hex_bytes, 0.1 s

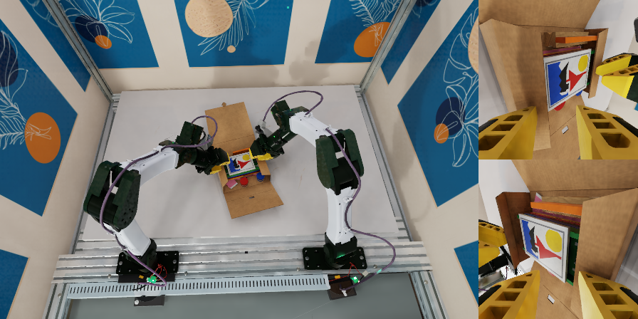R 47 880 524, -66 74 -17, 71 68 20, 36. L -76 868 486, 66 73 17, 70 -69 21, 36. Camera 956, -2 86 50, 100 2 0

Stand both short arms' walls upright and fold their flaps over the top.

8058047FD8008008009DD8037FF8078008008009E4
